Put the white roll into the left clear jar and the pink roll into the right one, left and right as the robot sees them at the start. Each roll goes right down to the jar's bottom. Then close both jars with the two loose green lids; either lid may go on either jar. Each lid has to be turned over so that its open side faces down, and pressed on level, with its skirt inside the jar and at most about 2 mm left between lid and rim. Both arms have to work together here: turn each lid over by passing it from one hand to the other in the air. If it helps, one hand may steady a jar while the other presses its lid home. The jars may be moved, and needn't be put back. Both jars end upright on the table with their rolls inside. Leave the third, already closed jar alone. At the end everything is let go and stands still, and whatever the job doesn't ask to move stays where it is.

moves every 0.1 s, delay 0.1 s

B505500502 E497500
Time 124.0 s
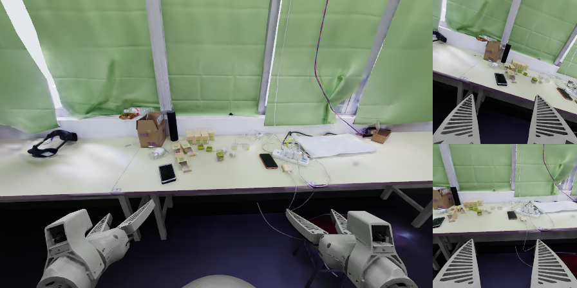C530 R569606338498538593600502501119e550563176 L439604339499536593594470513119e457564176 E500530

B510499501
B515499500
B519499500
B521499500
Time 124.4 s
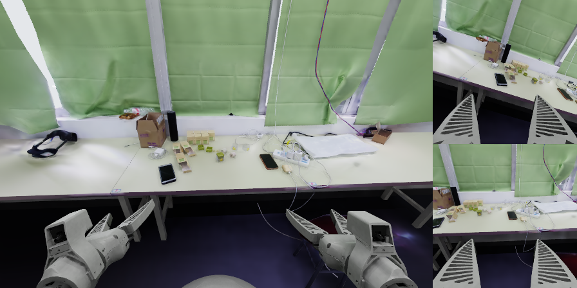C530 R568606333498538593600502502119e550563171 L438605333499536593594470513119e457564170 E500530

B522498500
B522498500
B522498500
B522497500
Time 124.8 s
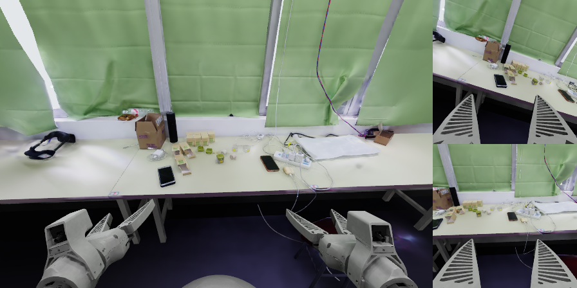C530 R570606336498538593600502501119e551563174 L440604337499536593594470513119e458564174 E500530

B522497500
B522497500
B522497500
B522498500
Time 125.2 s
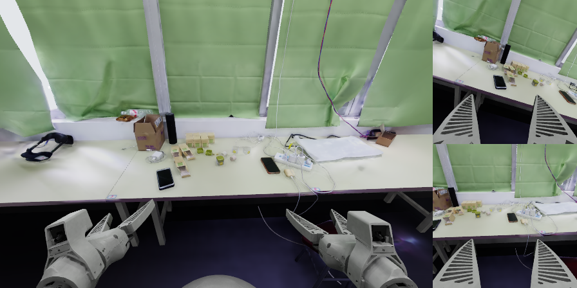C530 R571608335499538593600502500119e550565173 L441606338500536593595470511119e456566174 E500530

B522498500
B522498500
B522497500
B522497500
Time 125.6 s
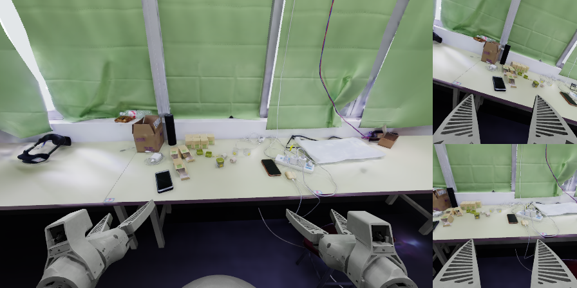C530 R569609336498538592600502501119e550566174 L439607337499536593594470512119e456567174 E500530

B522497500
B522497500
B522497500
B522497500
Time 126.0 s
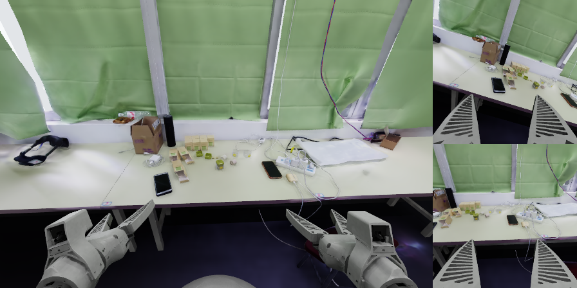C530 R572604336498538592600502501119e553560174 L442602337499536593594470513119e460562174 E500530

B522498500
B522498500
B522498500
B522497500
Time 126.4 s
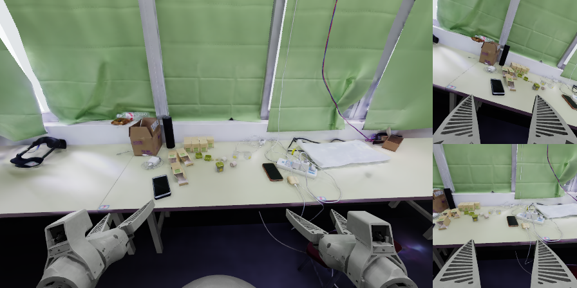C530 R567602335499538592600502501119e547559173 L437600337500536593595470512119e454560174 E500530

B522497500
B522497500
B522497500
B522497500
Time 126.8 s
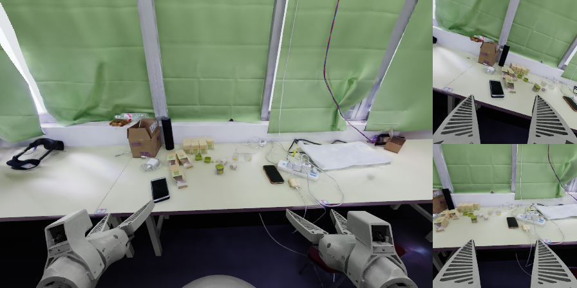C529 R568605337498538592600502502119e550562175 L438603337499536593594470513119e456563174 E500530

B522497500
B522498500
B522498500
B522498500
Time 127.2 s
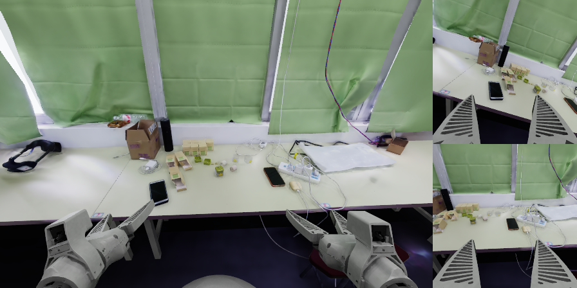C530 R571608338497538592600502502119e553565176 L440606338498536593594470513119e460566175 E500530

B522497500
B522497500
B522497500
B522497500
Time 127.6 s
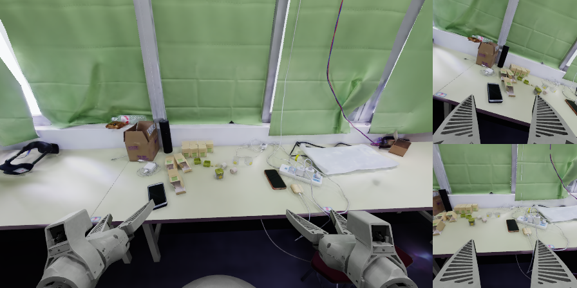C530 R570607336497538592600502502119e552564174 L439605336498536593594470513119e459565173 E500530

B522497500
B522498500
B522498500
B522498500
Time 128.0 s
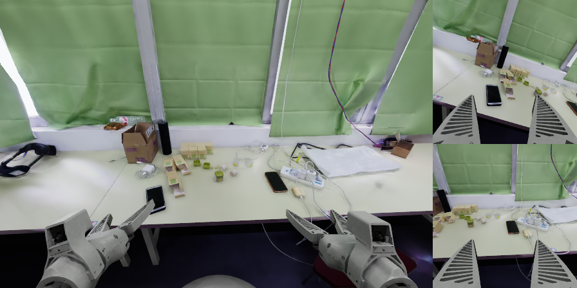C530 R569607338498538592600502502119e551563176 L439605338499536593594470513119e457565175 E500530

B522497500
B522497500
B522497500
B522497500
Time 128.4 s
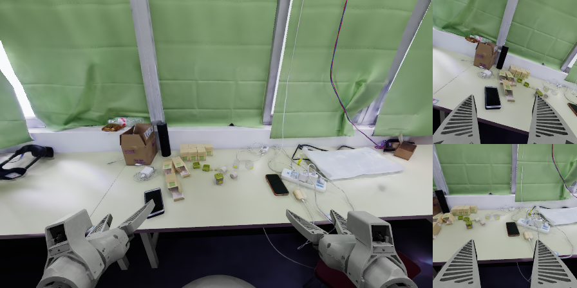C530 R568607335498538592600502501119e549563173 L438605336499536593594470513119e456565173 E500530

B522497500
B522497500
B522498500
B522498500
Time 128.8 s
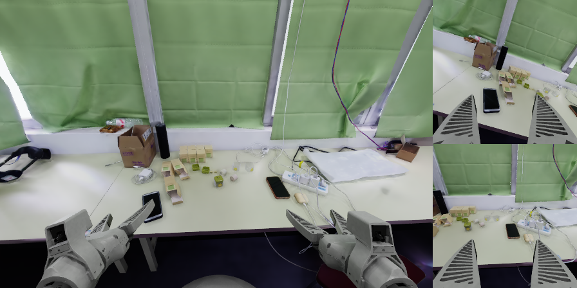C531 R570609338498538592600502502119e552566176 L440607338498536593594470513119e459567175 E500530

B522498500
B522497500
B522497500
B522497500
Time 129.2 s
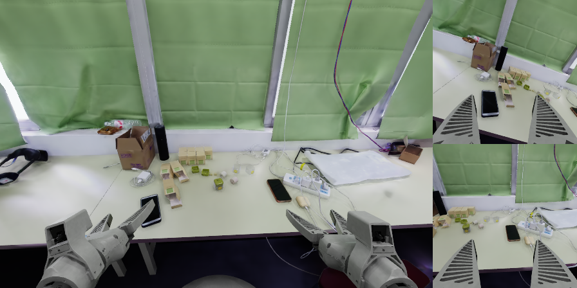C531 R571606336497538592600502502119e554563174 L441604335498536593594470514119e460564172 E500530

B522497500
B522497500
B522497500
B522498500
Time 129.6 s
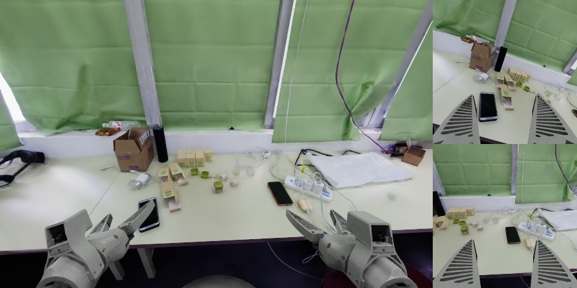C530 R569609336498538592600502501119e550566174 L439607337499536593594470513119e457567174 E500530

B522498500
B522498500
B522497500
B522497500
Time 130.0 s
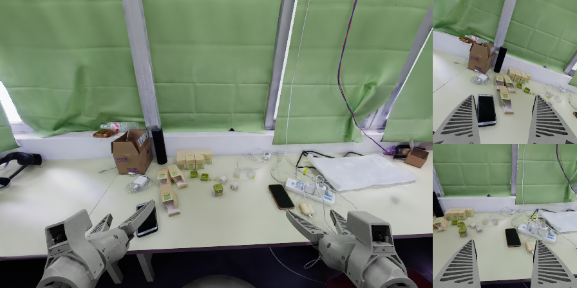C530 R570608336498538592600502502119e552564174 L440606337499536593594470513119e458566174 E500530

B522497500
B522497501
B522497500
B522497500
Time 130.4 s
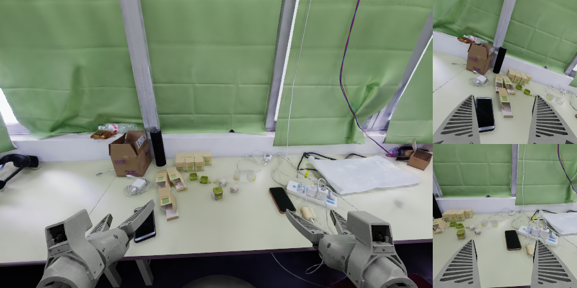C530 R568606333498538592600502502119e550563171 L438605333499536593594470513119e457565170 E500530

B522498500
B522498500
B522498500
B522497500
